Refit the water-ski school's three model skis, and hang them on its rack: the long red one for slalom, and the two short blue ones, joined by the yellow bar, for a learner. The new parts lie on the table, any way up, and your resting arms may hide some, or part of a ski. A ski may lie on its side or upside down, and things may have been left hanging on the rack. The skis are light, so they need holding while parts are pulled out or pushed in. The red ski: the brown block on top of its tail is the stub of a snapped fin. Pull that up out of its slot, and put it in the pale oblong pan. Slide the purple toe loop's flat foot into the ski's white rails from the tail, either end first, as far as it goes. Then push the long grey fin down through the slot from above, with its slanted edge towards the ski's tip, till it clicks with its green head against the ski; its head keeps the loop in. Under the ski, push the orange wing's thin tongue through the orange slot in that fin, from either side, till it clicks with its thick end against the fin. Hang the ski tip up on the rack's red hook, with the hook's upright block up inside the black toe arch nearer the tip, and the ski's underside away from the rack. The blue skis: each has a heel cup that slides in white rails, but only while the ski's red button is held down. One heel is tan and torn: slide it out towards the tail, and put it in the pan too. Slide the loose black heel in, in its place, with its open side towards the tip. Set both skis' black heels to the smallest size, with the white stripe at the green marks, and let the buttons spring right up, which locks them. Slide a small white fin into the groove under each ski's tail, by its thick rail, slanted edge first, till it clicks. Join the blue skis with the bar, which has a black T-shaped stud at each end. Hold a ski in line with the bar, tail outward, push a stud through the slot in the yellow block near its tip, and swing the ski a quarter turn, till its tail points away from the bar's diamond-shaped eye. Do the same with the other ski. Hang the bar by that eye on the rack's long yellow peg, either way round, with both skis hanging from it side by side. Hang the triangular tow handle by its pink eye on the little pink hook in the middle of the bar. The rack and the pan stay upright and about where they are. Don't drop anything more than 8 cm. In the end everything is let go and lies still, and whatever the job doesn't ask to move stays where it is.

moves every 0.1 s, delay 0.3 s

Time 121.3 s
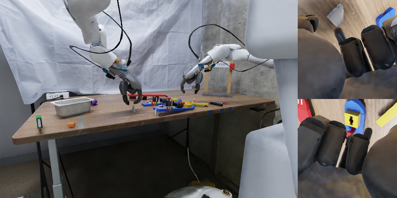C511 R557535483509597524593500463055e662489432 L475543442483597520575499566028e462452350

R466498501496512504500e487502506
R467499500496513504500e487502505
R468499498496512505500e487502505
R470500497496513504500e487501506
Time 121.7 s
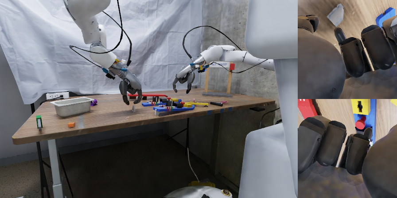C511 R545534484507598518586503449055e658489434 L475543442483597520575499566028e462452350

R473501497496513504500e487501506
R476501496496513504500e487501506
R480502496497513503500e487500506
R483503496497513502500e486500506
